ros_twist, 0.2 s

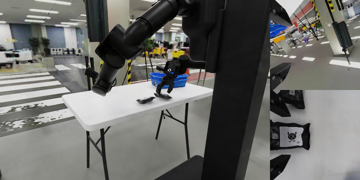R 311 -39 26, 31 1 -95, 2 -100 -1, 102. L 442 289 257, 68 -67 30, -49 -11 86, 98. Camera -535 808 403, 79 -55 -27, -57 -82 0

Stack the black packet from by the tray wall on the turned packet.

right_twist: {linear: {x: 0.015, y: 0.001, z: -0.041}, angular: {x: -0.01, y: 0.03, z: 0.00}}
right_gripper: {position: 0.060}
left_twist: {linear: {x: 0.000, y: 0.000, z: 0.000}, angular: {x: 0.00, y: 0.00, z: 0.00}}
left_gripper: {position: 0.098}
